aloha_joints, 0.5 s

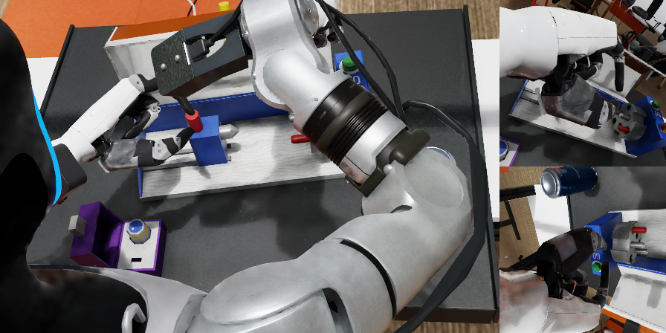R joints -61 -39 38 -4 -56 32 74, 383 -108 179, 0 -9 -100, 98 18 -2, 20, tips 11 86 182, 0 122 181, -11 83 117, -28 85 117, -46 87 119. L joints -14 41 -25 -18 0 8 1, 327 9 176, 23 -87 -44, -93 -6 -36, 16, tips 6 -88 181, -4 -121 178, -16 -83 118, -33 -83 117, -51 -87 118. Camera -117 -199 740, 55 19 -81, 11 -98 -16
[-0.248, 0.722, -0.441, -0.321, -0.005, 0.144, 0.018, 0.16, 0.006, -0.088, 0.181, -0.004, -0.121, 0.178, -0.016, -0.083, 0.118, -0.033, -0.083, 0.117, -0.051, -0.087, 0.118, -1.057, -0.680, 0.664, -0.077, -0.974, 0.556, 1.289, 0.21, 0.011, 0.086, 0.182, 0.000, 0.122, 0.181, -0.011, 0.083, 0.117, -0.028, 0.085, 0.117, -0.046, 0.087, 0.119]

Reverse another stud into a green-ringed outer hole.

[-0.139, 0.865, -0.168, -0.027, -0.386, -0.413, -0.279, 0.21, 0.006, -0.088, 0.181, -0.004, -0.120, 0.178, -0.016, -0.083, 0.118, -0.033, -0.083, 0.117, -0.051, -0.087, 0.118, -1.264, -0.321, 0.852, 0.631, -1.002, 0.425, 1.103, 0.19, 0.011, 0.086, 0.182, 0.000, 0.122, 0.181, -0.011, 0.083, 0.117, -0.028, 0.085, 0.117, -0.046, 0.087, 0.119]
